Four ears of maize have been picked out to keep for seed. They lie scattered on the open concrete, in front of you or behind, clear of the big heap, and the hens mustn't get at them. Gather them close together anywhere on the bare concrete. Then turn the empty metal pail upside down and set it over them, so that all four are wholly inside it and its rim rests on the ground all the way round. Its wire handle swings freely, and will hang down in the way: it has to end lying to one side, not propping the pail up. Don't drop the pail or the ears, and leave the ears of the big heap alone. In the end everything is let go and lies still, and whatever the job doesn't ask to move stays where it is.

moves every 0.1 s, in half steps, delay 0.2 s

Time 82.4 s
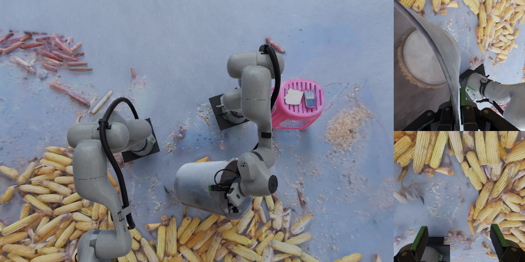C579 R409797170500600500408500461085e408718290 L515791238436576492424435499005e560717361

L424432448484472527495
L442434453485476526495
L438432451485474526495
L433430448485472528495
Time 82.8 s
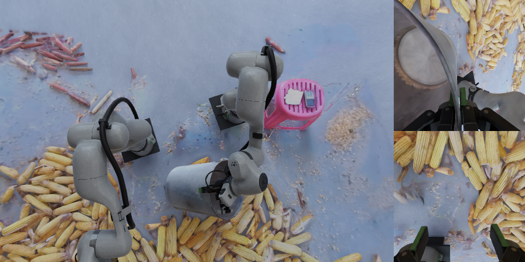C579 R409797170500600500408500461085e408718290 L503792236431571486429430494005e559717360

L426430444485470528495
L443428447485474526495
L440432448485474526495
L439434447486472527495
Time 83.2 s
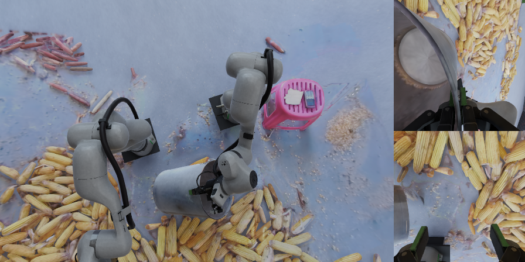C579 R409797170500600500408500461085e408718290 L491792233427565481435424489005e559717358

L430436442484468530495
L449434446485474526495
L444438445485476526495
L443442443483478525495
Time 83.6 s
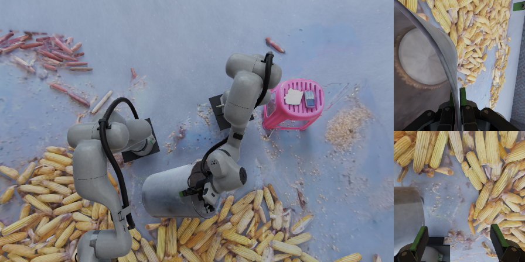C579 R409797170500600500408500461085e408718290 L480794231424559474443419484005e558717355

L434444435480476525495
L449438437481480524495
L445442437481482524495
L442448437479484523495
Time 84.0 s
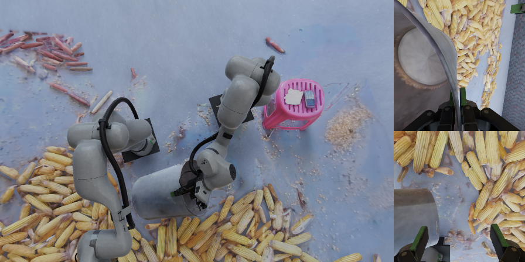C579 R409797170500600500408500461085e408718290 L468799231422554469450416481005e556718348

L437454434479484523495
L452446436480486518495
L449452437481486519495
L446458438481486519495
